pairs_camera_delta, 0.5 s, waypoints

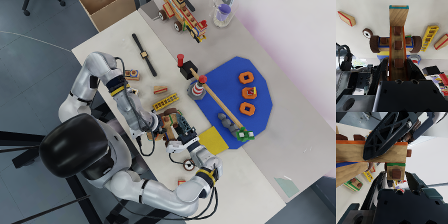R 30 26 701, -52 -80 29, 24 -47 -85, 42. L -21 55 723, 43 21 88, -33 -87 37, 31. Camera 900, 0 -19 -98

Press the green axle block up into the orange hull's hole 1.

R: position x=-4 y=+2 z=-2 rotation rx=+0.2 ry=-1.8 rz=-1.6 grip=+1 | L: rotation rx=-0.5 ry=+0.5 rz=-0.5 grip=-31
